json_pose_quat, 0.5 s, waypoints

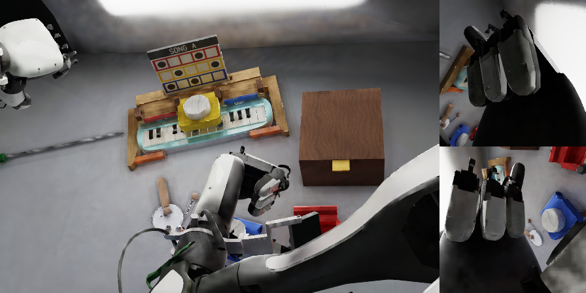R 349 -98 98, 19 -36 -91, -91 -40 -3, 88, tips 33 132 72, 39 15 80, 22 76 5, 36 77 -8, 48 76 -26. L 554 366 132, 0 0 -100, 84 -54 0, 53, tips 36 -106 67, 36 -27 70, 23 -70 6, 37 -68 -8, 51 -65 -21. Camera 6 -211 719, 56 29 -77, 20 -96 -22
{"right": {"position": [0.349, -0.098, 0.098], "rotation": [0.099, 0.818, -0.536, 0.182], "gripper": 0.088, "thumb": [0.033, 0.132, 0.072], "index": [0.039, 0.015, 0.080], "middle": [0.022, 0.076, 0.005], "ring": [0.036, 0.077, -0.008], "little": [0.048, 0.076, -0.026]}, "left": {"position": [0.554, 0.366, 0.132], "rotation": [0.001, -0.877, -0.481, 0.001], "gripper": 0.053, "thumb": [0.036, -0.106, 0.067], "index": [0.036, -0.027, 0.070], "middle": [0.023, -0.070, 0.006], "ring": [0.037, -0.068, -0.008], "little": [0.051, -0.065, -0.021]}}

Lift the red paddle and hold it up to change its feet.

{"right": {"position": [0.364, -0.132, 0.076], "rotation": [0.003, 0.738, -0.674, 0.002], "gripper": 0.094, "thumb": [0.033, 0.131, 0.072]}, "left": {"gripper": 0.060, "thumb": [0.036, -0.105, 0.067], "index": [0.036, -0.028, 0.070]}}
